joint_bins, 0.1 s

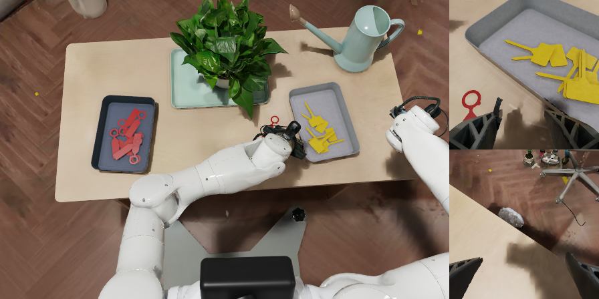R joints 12 -16 -31 -88 141 7 -60, 471 -528 150, 36 -46 -81, -79 -62 -1, 81. L joints 35 -86 -9 -76 -82 40 40, 480 -180 66, 50 -39 -77, -64 -77 -2, 41. Camera 74 30 1177, 31 0 -95, -1 -100 0

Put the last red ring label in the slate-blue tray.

128 128 128 128 128 128 128 255 134 139 120 115 118 130 145 127
